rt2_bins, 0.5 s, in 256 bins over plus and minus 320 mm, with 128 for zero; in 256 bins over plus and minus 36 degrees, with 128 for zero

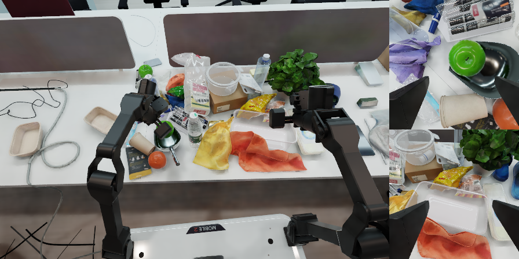R 355 -310 270, 74 -1 -67, -1 -100 0, 85. L 461 181 137, 35 -10 -93, -76 -62 -22, 86. Camera -80 45 876, 55 -3 -83, -8 -100 -2

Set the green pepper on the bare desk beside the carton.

0 128 128 128 128 128 128 1 128 124 121 133 135 114 0
